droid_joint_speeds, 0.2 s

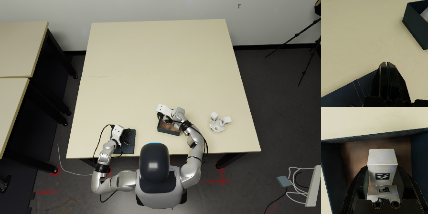R joints -81 -32 52 33 14 50 58, 378 -64 62, 22 33 -92, 92 -37 9, 34. L joints -4 57 15 -27 -49 40 -24, 298 168 103, 73 -53 -43, -58 -81 2, 0. Camera -108 -12 1171, 46 -1 -89, -4 -100 -1

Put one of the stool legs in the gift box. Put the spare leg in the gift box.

[-0.41, 0.54, 0.40, 0.81, -0.26, 0.03, 0.13, 0.81, 0.00, 0.00, 0.00, -0.01, -0.01, 0.02, 0.04, 1.00]
